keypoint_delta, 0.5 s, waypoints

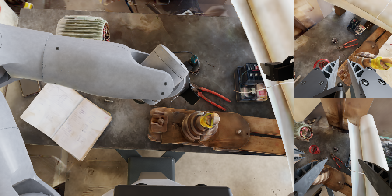R 324 531 232, -15 84 53, 97 1 25, 82. L 103 645 205, 33 91 24, 65 -4 -76, 22. Camera 904, 0 97 25, 100 0 0

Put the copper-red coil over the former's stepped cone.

L370638630524486459566483469
